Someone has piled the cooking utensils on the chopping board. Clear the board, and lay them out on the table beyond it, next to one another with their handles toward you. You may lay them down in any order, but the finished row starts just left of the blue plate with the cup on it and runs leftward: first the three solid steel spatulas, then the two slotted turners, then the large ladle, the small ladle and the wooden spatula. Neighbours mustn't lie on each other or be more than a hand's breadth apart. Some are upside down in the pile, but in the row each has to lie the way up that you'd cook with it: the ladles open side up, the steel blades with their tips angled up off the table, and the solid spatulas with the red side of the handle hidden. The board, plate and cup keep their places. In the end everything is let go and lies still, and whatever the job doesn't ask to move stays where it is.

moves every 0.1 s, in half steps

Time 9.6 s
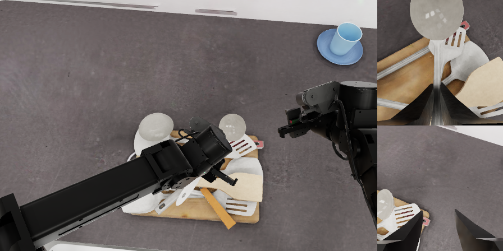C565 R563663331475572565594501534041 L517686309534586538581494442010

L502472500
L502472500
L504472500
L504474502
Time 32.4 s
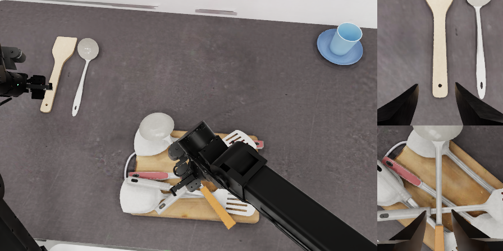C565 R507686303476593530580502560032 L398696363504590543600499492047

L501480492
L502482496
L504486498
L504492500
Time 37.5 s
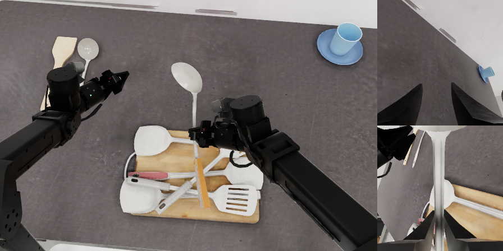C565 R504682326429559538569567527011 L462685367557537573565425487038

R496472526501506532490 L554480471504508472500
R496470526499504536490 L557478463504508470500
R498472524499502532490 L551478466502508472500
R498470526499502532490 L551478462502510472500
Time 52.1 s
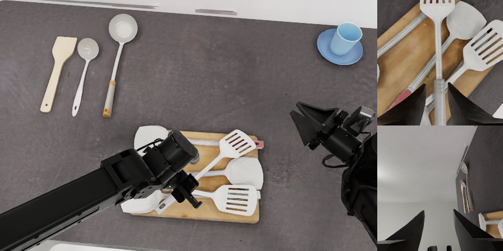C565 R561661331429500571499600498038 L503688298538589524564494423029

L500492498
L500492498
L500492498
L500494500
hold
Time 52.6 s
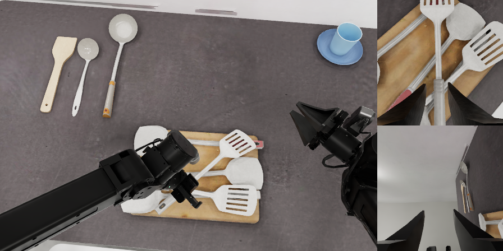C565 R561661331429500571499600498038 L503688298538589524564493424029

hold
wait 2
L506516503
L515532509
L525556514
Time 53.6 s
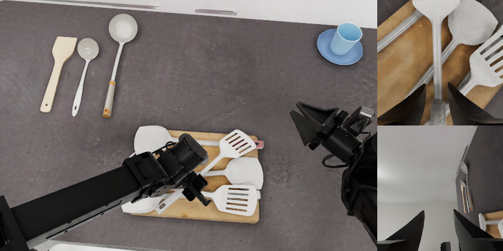C565 R561661331429500571499600498038 L509701302539589524564493424029

L517538509
L510524505
L504514502
L500506500500500500472
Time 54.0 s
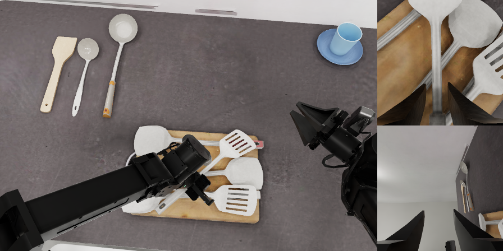C565 R561661331429500571499600498038 L511704303539589524564493424022

L500508498500500500472
L500508498498500500485
L500508498498500502489
L498506498500500502489
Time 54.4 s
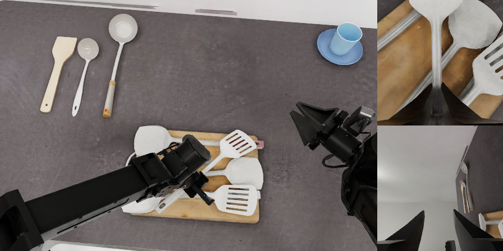C565 R561661331429500571499600498038 L511704303539589525564493424012

L498506498500500502489
L498482498
L498456498
L498430500498500500490
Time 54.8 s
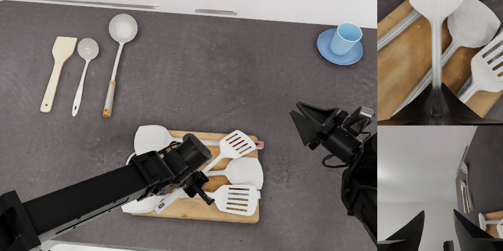C565 R561661331429500571499600498038 L511701302538590523564493424012

L500414504
L500418504500498494490
L501438514493492483490
L502454524485486469490
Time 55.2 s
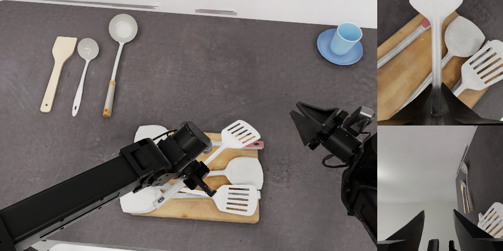C565 R561661331429500571499600498038 L511689304542588522566487426012

L505464534481482461490
L511466533482484457490
L513470533482484457490
L513466533482484457490
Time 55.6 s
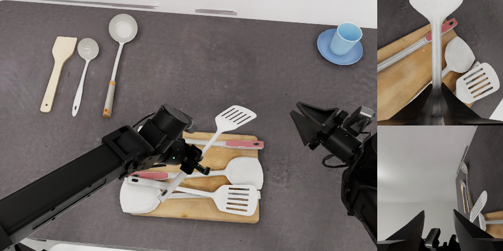C565 R561661331429500571499600498038 L511686311559579517569462438012

L515464533482484457490
L513464533484484455490
L513464533484484455490
L513462535484484455490
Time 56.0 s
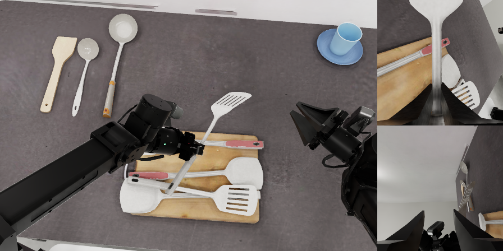C565 R561661331429500571499600498038 L512683317575565516563439453012

L513460535484484457490
L511462535484484457490
R481506490 L509466535482484457490
R462510481 L509464537482484457490
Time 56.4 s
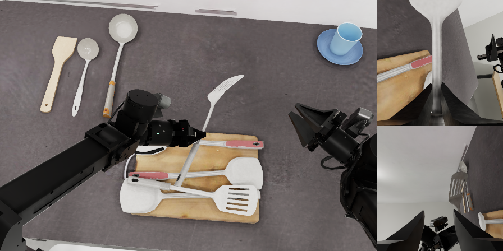C565 R559662330429501571499600498038 L513680323586547519551420469012

R444514473500500500505 L509464533485486459490
R437514471502500498505 L508464529489486463490
R446512474 L508468523491490469490
R446512474 L506470524492490471490
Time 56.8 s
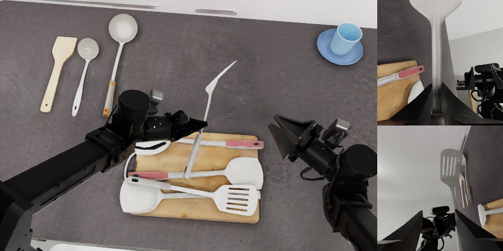C565 R548665324428501570499600497042 L514677328592532524537409481012

R439514471 L504470526492490471490
R437514469 L504470526492488471490
R439514471 L504468526492488471490
R437514471 L502470526492488471490
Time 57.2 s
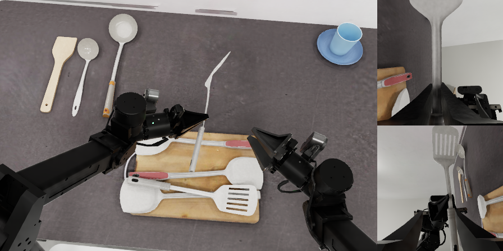C565 R536668318428502569500600497042 L515675331594519528522403492012

R444512473 L500472526492490473490
R465506485 L499474518496492480490
R473504488 L499476514499494484490
R471506486 L501478514499494486490
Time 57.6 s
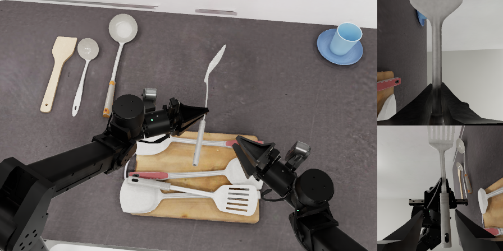C565 R528670314429502570500600497042 L515673334594511532512401498012

R471508484 L501482514499494486490
R477504490 L499482512499494488490
R481504492 L499482510501494490490
R483504493 L499482508501496490490
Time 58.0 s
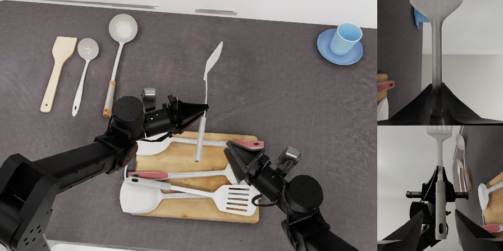C565 R523671312429502570500600498042 L515672336594506534506400501012

R485504493 L501484508501496492490
R487504493 L501484508501498492490
R487504493 L501484508503496492490
R488504495 L500484506503496492490
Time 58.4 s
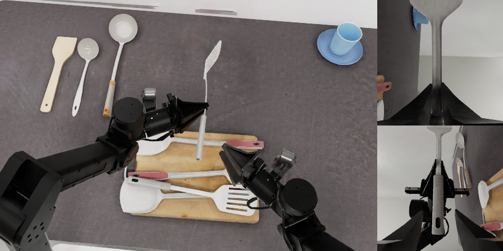C565 R521672310429502570500600498042 L515672337593504536503400503012

R492502497 L498482504503498494490
L500486502
L500488502
L500488502
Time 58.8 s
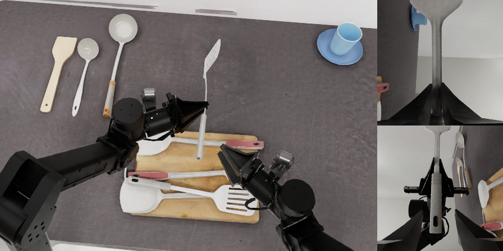C565 R520672310429502570500600498042 L515672337593502536501400504012

L500488502
R500500500502500500505 L500490502
L500492502
L500496500
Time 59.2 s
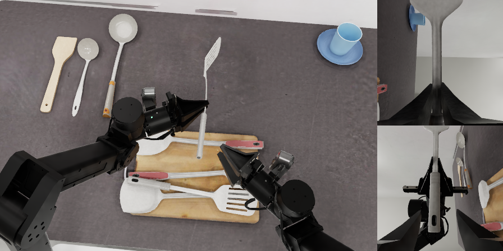C565 R520672310429501570500600499046 L515671338593501537501400503012

hold
hold
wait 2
R485496517498500500500
R473492536
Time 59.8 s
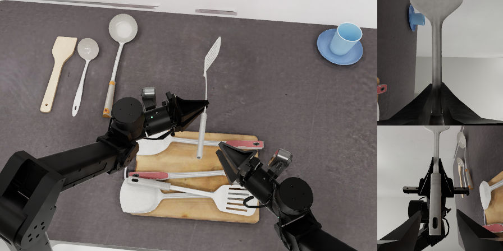C565 R518671312429501570500600499047 L515671338593501537500400502012

R462492547496500500500
R458496550
R460502545
R465506539
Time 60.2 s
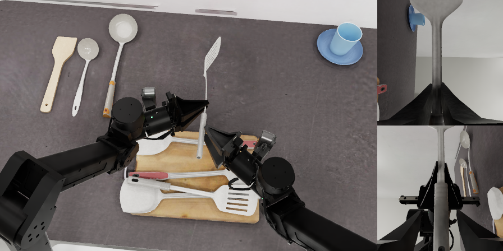C565 R511670321429501570500600499047 L515671338593501537500400502012

R480506522
R493504507
R498504500496502500460
R498506500496500500460
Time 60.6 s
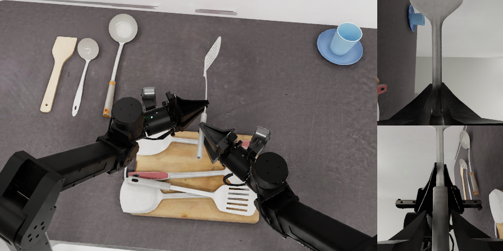C565 R509670323429502570500600498026 L515670338593501537500400502012

R500504500496500500468
R500502500498500500482
R500502500498500500482
R500502500498500500482
L500500500500500500522
L500500500500500500522
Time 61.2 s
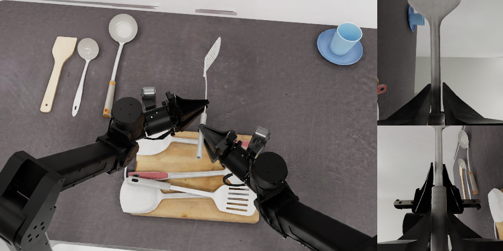C565 R509671323429503570501600496020 L515670338593501537500400502023

L500500500500500500517
R500492500 L500504500
R500492500 L500504500
R500492502 L500504500
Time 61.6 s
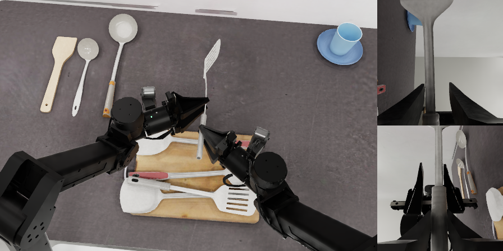C565 R509671323429504570501600496020 L515670338593500537500400501032

R500494500 L500504500
L483504493
L467504487
R499504508499500492490 L444502479504502504500
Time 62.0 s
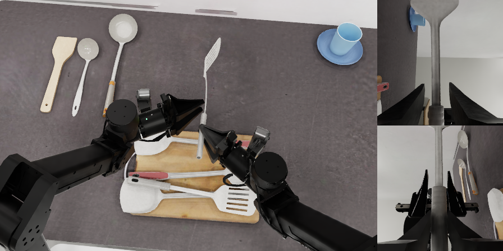C565 R509671323429503570501600497020 L511671336593502537501400502032

R495510514499500484490 L435500471508506505500
R494524523496500472490 L454504472515512509500
R492534527495500462490 L474510474521518514500
R491540533494500456490 L486514473524520518500
